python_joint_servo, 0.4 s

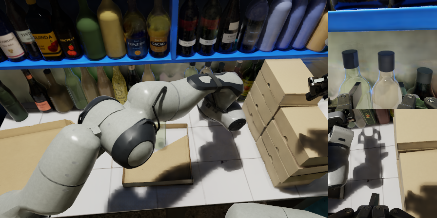R joints -10 -47 -19 -134 1 102 -23, 330 -460 481, 31 13 -94, 0 -99 -14, 0. L joints -43 50 -12 -76 107 118 -123, 684 -247 258, 98 10 -18, 10 -99 -1, 56. Camera -110 -21 962, 64 -1 -77, -2 -100 0
right.servo_j([-0.168, -0.816, -0.325, -2.339, 0.010, 1.774, -0.402])
right.gripper.move(0.000)
left.servo_j([-0.749, 0.865, -0.207, -1.327, 1.872, 2.065, -2.147])
left.gripper.move(0.056)

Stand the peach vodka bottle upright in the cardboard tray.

left.servo_j([-0.711, 1.011, -0.204, -1.090, 1.875, 2.149, -2.059])
